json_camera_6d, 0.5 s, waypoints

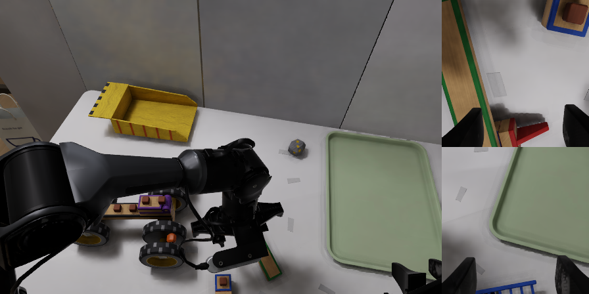R 279 175 472, -5 -11 99, 100 -8 5, 51. L 29 174 635, -1 64 77, -97 19 -17, 51. Camera 693, 0 -62 -78
{"right": {"position": [0.279, 0.175, 0.472], "rotation": [-0.074, -0.991, -0.109, 0.996, -0.079, 0.046], "gripper": 0.051}, "left": {"position": [0.029, 0.174, 0.635], "rotation": [0.251, 0.745, -0.618, -0.968, 0.185, -0.170], "gripper": 0.051}}

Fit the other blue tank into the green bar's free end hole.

{"right": {"position": [0.276, 0.174, 0.472], "rotation": [-0.068, -0.990, -0.127, 0.996, -0.075, 0.056], "gripper": 0.051}, "left": {"position": [0.008, 0.226, 0.600], "rotation": [0.044, 0.780, -0.624, -0.999, 0.033, -0.029], "gripper": 0.057}}
